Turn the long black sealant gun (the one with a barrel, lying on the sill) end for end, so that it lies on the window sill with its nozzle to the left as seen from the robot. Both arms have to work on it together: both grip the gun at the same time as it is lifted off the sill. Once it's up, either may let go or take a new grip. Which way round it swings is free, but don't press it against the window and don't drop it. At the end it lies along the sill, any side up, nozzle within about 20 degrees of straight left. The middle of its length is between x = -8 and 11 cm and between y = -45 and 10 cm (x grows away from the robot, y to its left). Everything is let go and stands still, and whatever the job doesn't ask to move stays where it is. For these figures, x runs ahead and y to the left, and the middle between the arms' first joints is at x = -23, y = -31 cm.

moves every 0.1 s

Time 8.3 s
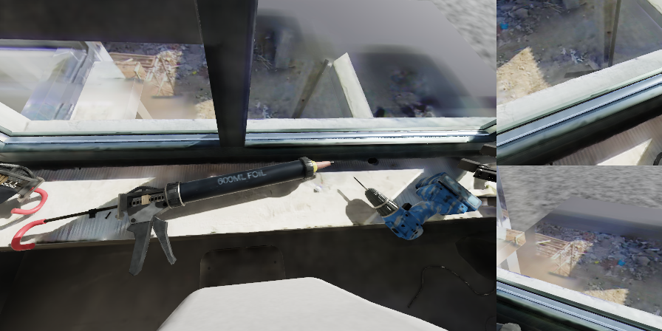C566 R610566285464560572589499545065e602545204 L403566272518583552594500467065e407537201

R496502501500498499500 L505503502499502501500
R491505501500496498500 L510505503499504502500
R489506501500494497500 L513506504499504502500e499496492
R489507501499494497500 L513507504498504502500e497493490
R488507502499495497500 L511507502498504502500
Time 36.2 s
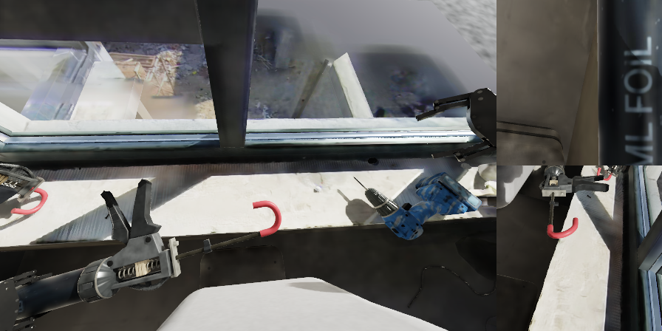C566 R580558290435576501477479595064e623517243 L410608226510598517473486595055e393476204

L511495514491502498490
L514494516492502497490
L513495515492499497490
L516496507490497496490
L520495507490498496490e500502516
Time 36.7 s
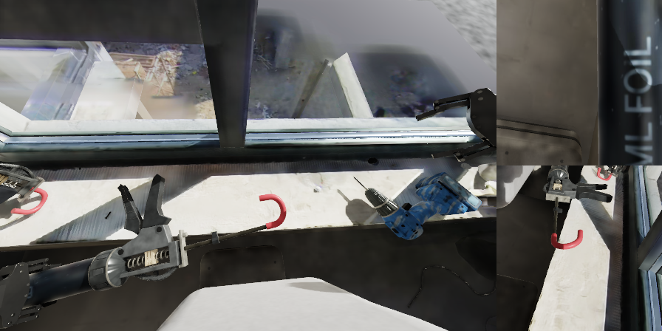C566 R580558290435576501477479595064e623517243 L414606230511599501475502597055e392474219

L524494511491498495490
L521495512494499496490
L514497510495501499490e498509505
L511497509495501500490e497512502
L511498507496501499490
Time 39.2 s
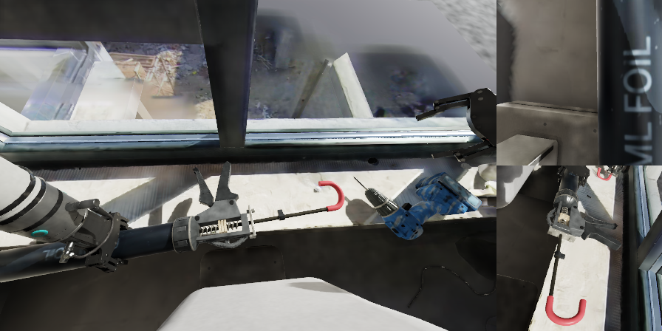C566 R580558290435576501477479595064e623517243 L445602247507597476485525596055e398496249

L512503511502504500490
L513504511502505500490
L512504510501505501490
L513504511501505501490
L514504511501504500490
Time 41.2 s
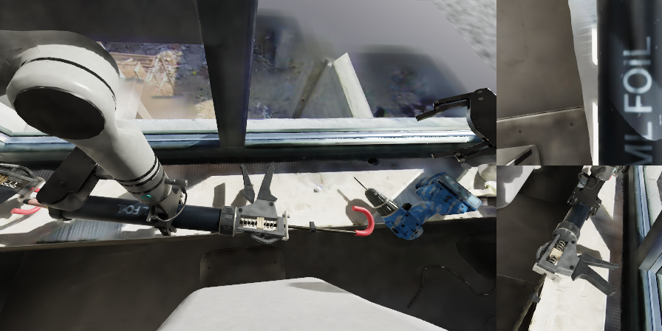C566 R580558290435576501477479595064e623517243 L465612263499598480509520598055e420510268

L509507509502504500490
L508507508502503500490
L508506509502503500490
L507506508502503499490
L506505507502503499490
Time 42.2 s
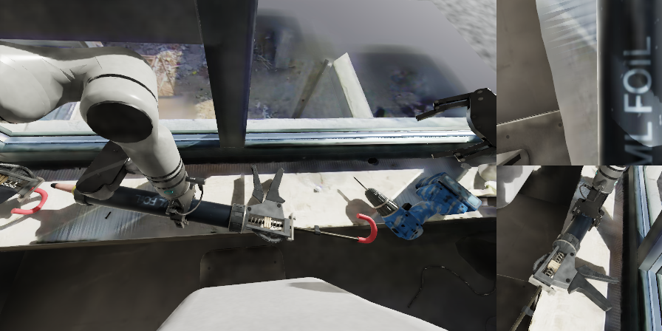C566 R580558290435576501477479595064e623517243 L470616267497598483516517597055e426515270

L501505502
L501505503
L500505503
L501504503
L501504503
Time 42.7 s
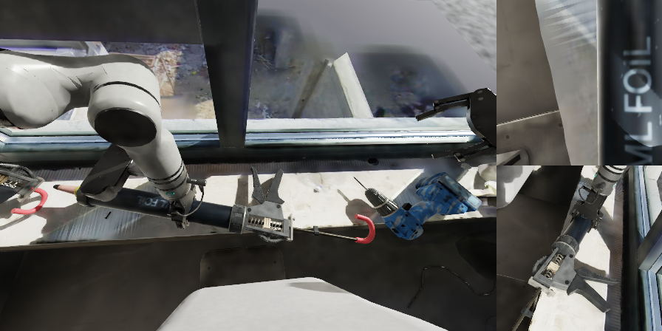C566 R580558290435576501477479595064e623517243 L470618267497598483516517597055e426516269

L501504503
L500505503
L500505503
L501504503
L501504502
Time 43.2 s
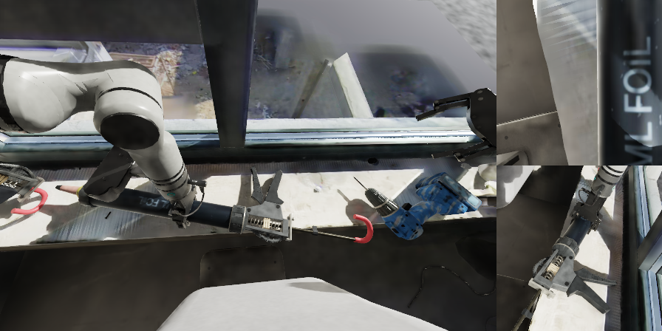C566 R580558290435576501477479595064e623517243 L470620267497598483516517597055e427517269

L501504503
L500504503
L500504503e498507496
L499503502e498506496
L500502501
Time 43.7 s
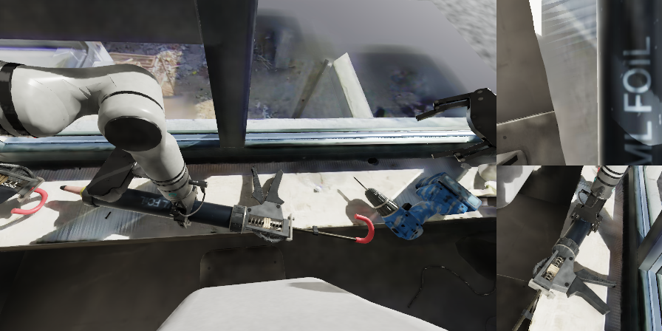C566 R580558290435576501477479595064e623517243 L471621267497599483516517597055e427519268

L500502502
L500501502
L500501502
L500502502
L500502502
L500501502
L500501502
L500502502
L500502502
L500501502
L500501502
L500502502
L500502502
L500501502
L500501502
L500502502
L500502502
L500501502
L500501502
L500502502
L500502502
L500501502
L500501502
L500502502501501499514
L500502502501501499510
L500501502501500500509
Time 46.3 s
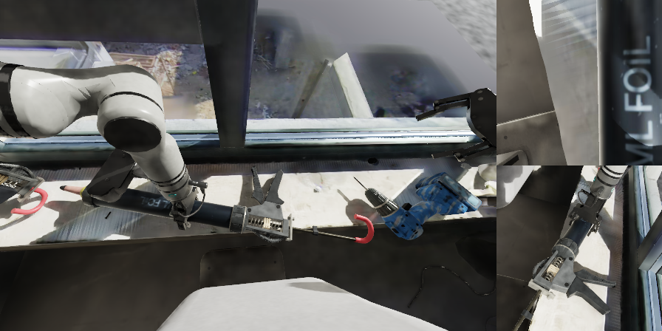C566 R580558290435576501477479595064e623517243 L471621267497599483517517597062e426519268

L499501503
L499501503
L500502503
L500502503
L500494504
L500486506
L500476509
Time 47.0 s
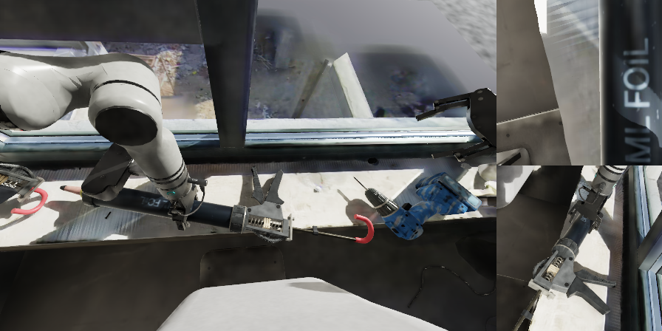C566 R580558290435576501477479595064e623517243 L471618267497598483516518597063e426518269

L499470510
L492461511
L484455511
L486472509
L494492507
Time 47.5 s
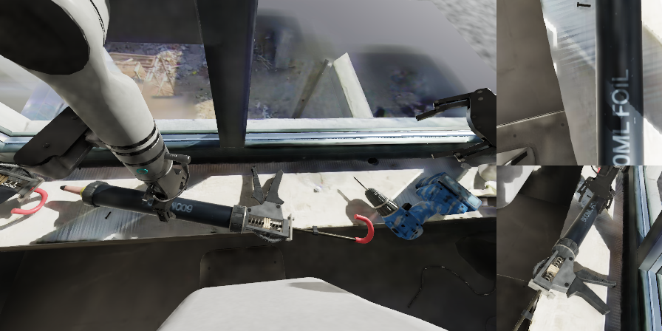C566 R580558290435576501477479595064e623517243 L468600269497599483516517597063e421506270

L499501503
L500502503
L500502503
L500502504
L499502504
L500502504
L500502503
L500502503
L500502503
L499502504
L499502504
L500501503
L500501502
L499502502
L499502502
L499501503
L500501502
L500501502
L499502502
L499502503
L500501503
L500501502
L500501502
L500501502
L499501502
L500501502
L500501502
L499502503
L499502503
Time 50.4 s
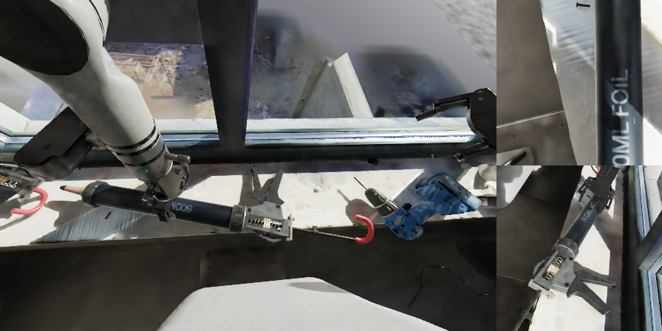C566 R580558290435576501477479595064e623517243 L468600270497599483516517597063e421506270

L500501502
L500501502
L500501502
L499501502
L499501502
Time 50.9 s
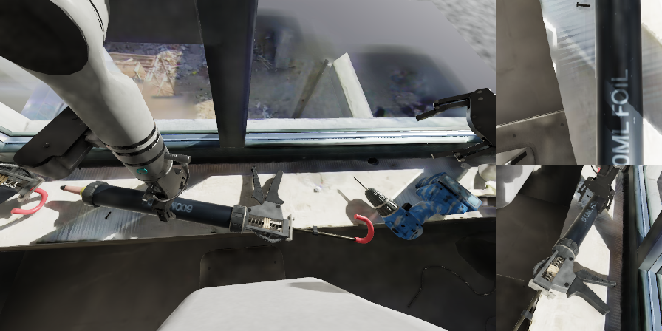C566 R580558290435576501477479595064e623517243 L468600270497599483516517597063e421506270

done
